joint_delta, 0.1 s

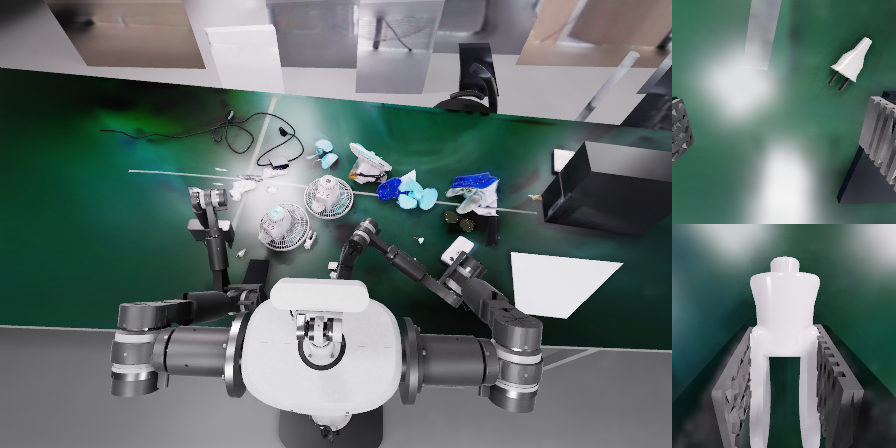R joints -52 88 34 -87 37 96 -20, 390 -24 38, 2 19 -98, 99 -16 -1, 24. L joints -114 -107 86 -105 23 128 11, 474 438 103, -3 2 -100, -1 -100 -1, 80. Camera -164 -32 1336, 52 2 -86, 4 -100 0

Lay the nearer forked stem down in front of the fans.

R483417502406540522423476
